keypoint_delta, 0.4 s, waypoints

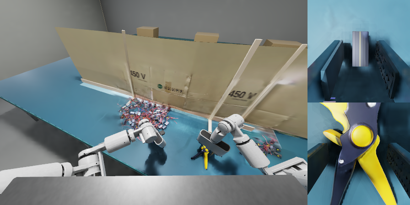R 357 740 304, 6 100 5, 71 -1 -70, 61. L 58 735 378, 34 92 18, 53 -3 -85, 33. Base. Camera 768, 0 68 73, 100 0 0

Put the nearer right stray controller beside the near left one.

R541455501489500483503500515 L454438505491505492486504500 B500500500
